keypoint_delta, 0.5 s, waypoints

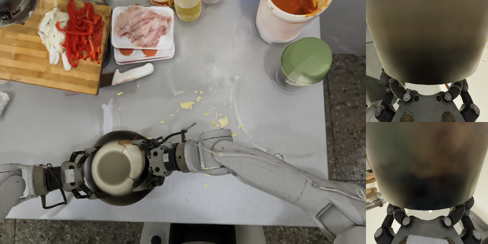R -193 745 -18, -93 33 -14, 15 -1 -99, 120. L -254 743 -28, 94 32 14, -14 0 99, 119. Camera 855, -7 99 13, 100 7 0

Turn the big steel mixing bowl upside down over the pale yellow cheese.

R543474507499500504501501495 L457474493498502505500502496
